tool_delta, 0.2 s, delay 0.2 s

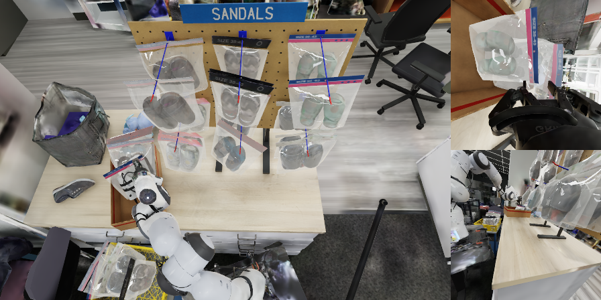R -533 1226 622, -42 56 71, -24 -83 51, 59. Camera 1447, -6 87 49, 100 6 0

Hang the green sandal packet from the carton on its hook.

R496494524488498493501
